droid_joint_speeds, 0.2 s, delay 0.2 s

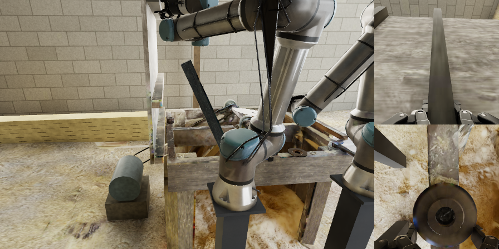R joints -27 -96 -142 -31 90 -205, 278 2 -1, 0 0 -100, 100 -3 0, 80. L joints -55 -80 -107 8 95 -89, 540 491 657, 77 64 2, 1 2 -100, 37. Camera -599 475 531, 92 -10 -37, -10 -99 0

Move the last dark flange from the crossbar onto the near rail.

[0.00, -0.01, 0.00, 0.00, 0.00, 0.00, 0.00, 0.00, 0.00, 0.00, 0.00, 0.00, 0.00, 1.00]
